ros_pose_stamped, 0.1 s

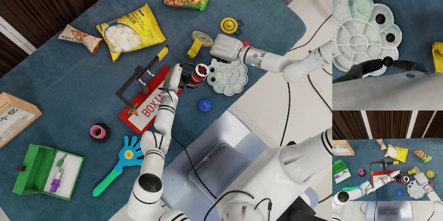R 396 -272 56, -1 2 -100, 93 36 0, 16, tips 2 103 114, -13 119 145, -18 69 92, -34 75 80, -51 77 69. L 393 -147 119, -52 -83 -20, 86 -50 -13, 50, tips 0 92 125, 16 136 147, 20 69 88, 37 74 78, 53 77 69. Camera 256 158 1052, 13 -14 -98, -69 -73 1
right_pose: {position: {x: 0.3960, y: -0.2724, z: 0.0556}, orientation: {x: -0.567, y: -0.824, z: -0.006, w: 0.011}}
right_gripper: {position: 0.0160}
right_thumb: {thumb_x: 0.0023, thumb_y: 0.1025, thumb_z: 0.1143}
right_index: {index_x: -0.0126, index_y: 0.1190, index_z: 0.1453}
right_middle: {middle_x: -0.0179, middle_y: 0.0694, middle_z: 0.0924}
right_ring: {ring_x: -0.0343, ring_y: 0.0747, ring_z: 0.0804}
right_little: {little_x: -0.0505, little_y: 0.0769, little_z: 0.0691}
left_pose: {position: {x: 0.3931, y: -0.1475, z: 0.1187}, orientation: {x: 0.650, y: 0.418, z: -0.573, w: 0.272}}
left_gripper: {position: 0.0499}
left_thumb: {thumb_x: -0.0001, thumb_y: 0.0918, thumb_z: 0.1254}
left_index: {index_x: 0.0163, index_y: 0.1358, index_z: 0.1472}
left_middle: {middle_x: 0.0205, middle_y: 0.0687, middle_z: 0.0876}
left_ring: {ring_x: 0.0371, ring_y: 0.0740, ring_z: 0.0779}
left_little: {little_x: 0.0531, little_y: 0.0775, little_z: 0.0692}

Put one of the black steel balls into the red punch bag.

right_pose: {position: {x: 0.3970, y: -0.2511, z: 0.0887}, orientation: {x: -0.552, y: -0.834, z: -0.024, w: 0.012}}
right_gripper: {position: 0.0000}
right_thumb: {thumb_x: 0.0022, thumb_y: 0.1025, thumb_z: 0.1144}
left_pose: {position: {x: 0.3931, y: -0.1477, z: 0.1190}, orientation: {x: 0.650, y: 0.418, z: -0.573, w: 0.272}}
left_gripper: {position: 0.0000}
left_thumb: {thumb_x: 0.0000, thumb_y: 0.0913, thumb_z: 0.1260}
